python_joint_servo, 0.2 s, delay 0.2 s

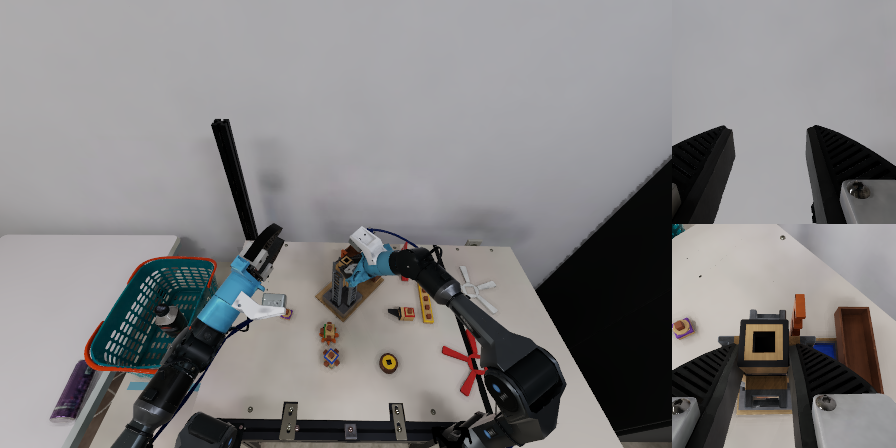R joints 27 91 -80 19 42 -28, 380 -20 212, 48 51 -71, 73 -68 0, 31. L joints -18 47 -43 43 -19 60, 289 148 429, 84 -48 25, 33 9 -94, 47. Camera -87 36 853, 70 -2 -71, 1 -100 3
right.servo_j([0.470, 1.592, -1.399, 0.340, 0.736, -0.497])
right.gripper.move(0.031)
left.servo_j([-0.313, 0.822, -0.742, 0.746, -0.332, 1.054])
left.gripper.move(0.047)

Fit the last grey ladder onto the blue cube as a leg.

right.servo_j([0.468, 1.588, -1.359, 0.367, 0.697, -0.524])
right.gripper.move(0.000)
left.servo_j([-0.313, 0.822, -0.742, 0.746, -0.332, 1.055])
